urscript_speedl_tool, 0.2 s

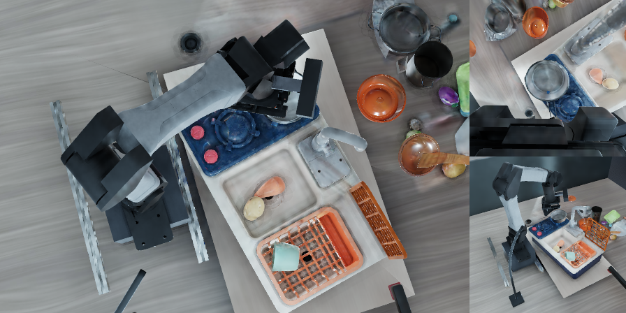R 9 1350 312, 18 98 7, -18 10 -98, 46. Camera 1525, 0 99 14, 100 0 0

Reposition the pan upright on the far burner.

speedl(in_tool([-0.002, 0.029, 0.001, -0.07, 0.02, -0.46]), a=5)
rq_move(99)
